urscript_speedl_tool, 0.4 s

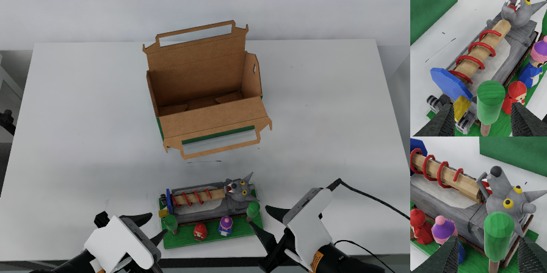R 100 693 145, -59 54 60, 73 5 68, 44. L -105 683 130, 58 58 57, 71 -2 -70, 42. Camera 850, -1 91 42, 100 1 0

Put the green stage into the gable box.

speedl(in_tool([0.000, 0.001, 0.000, 0.01, 0.00, 0.00]), a=5) # right
rq_move(133) # right
speedl(in_tool([0.000, 0.000, 0.000, 0.00, 0.00, 0.00]), a=5) # left
rq_move(141) # left
